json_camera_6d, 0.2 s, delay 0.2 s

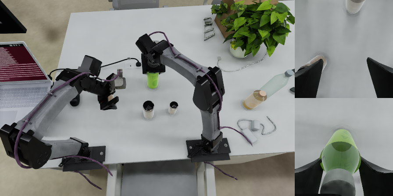R 30 -140 879, -1 -1 100, 100 -6 1, 64. L -153 5 767, 64 27 72, 18 86 -47, 86. Camera 853, -2 -47 -88
{"right": {"position": [0.030, -0.140, 0.879], "rotation": [-0.064, -0.998, -0.014, 0.998, -0.064, 0.010], "gripper": 0.064}, "left": {"position": [-0.153, 0.005, 0.767], "rotation": [0.750, -0.429, -0.503, 0.175, 0.863, -0.474], "gripper": 0.086}}

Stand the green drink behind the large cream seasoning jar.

{"right": {"position": [0.029, -0.140, 0.879], "rotation": [-0.064, -0.998, -0.015, 0.998, -0.064, 0.010], "gripper": 0.087}, "left": {"position": [-0.153, 0.005, 0.767], "rotation": [0.751, -0.430, -0.502, 0.175, 0.862, -0.476], "gripper": 0.087}}
